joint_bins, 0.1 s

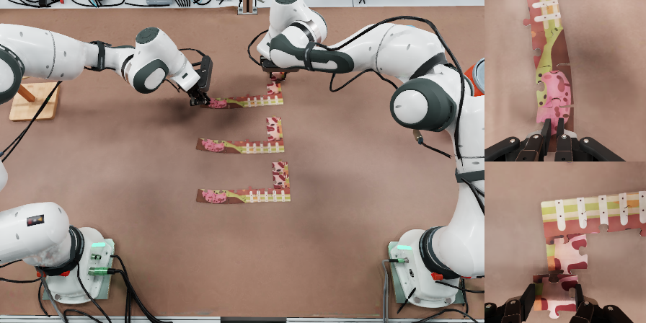R joints 16 63 29 -61 -30 117 -134, 644 -107 34, -1 -1 -100, 1 100 -1, 51. L joints 16 52 -46 -111 33 152 51, 540 158 16, -3 -37 -93, -100 9 0, 12. Camera -87 6 1038, 35 2 -94, 1 -100 -2

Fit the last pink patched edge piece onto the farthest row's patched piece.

129 129 128 129 127 128 128 114 128 128 128 128 128 128 128 35
